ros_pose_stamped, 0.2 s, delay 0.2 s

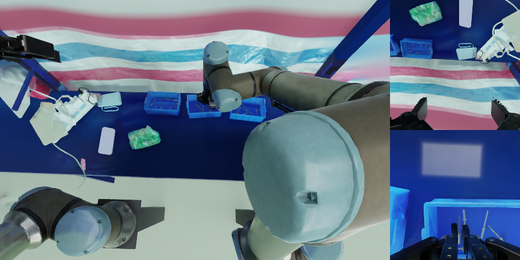R 476 -46 22, -1 0 -100, -8 100 0, 9. L 369 364 433, 49 0 -87, -2 100 -2, 88. Camera 74 -5 768, 36 4 -93, 3 -100 -3
right_pose: {position: {x: 0.4762, y: -0.0458, z: 0.0217}, orientation: {x: 0.042, y: -0.999, z: 0.002, w: 0.004}}
right_gripper: {position: 0.0088}
left_pose: {position: {x: 0.3691, y: 0.3641, z: 0.4332}, orientation: {x: -0.012, y: 0.967, z: -0.005, w: 0.253}}
left_gripper: {position: 0.0876}

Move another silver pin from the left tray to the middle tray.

right_pose: {position: {x: 0.4772, y: -0.0453, z: 0.0473}, orientation: {x: 0.042, y: -0.999, z: 0.001, w: 0.002}}
right_gripper: {position: 0.0091}
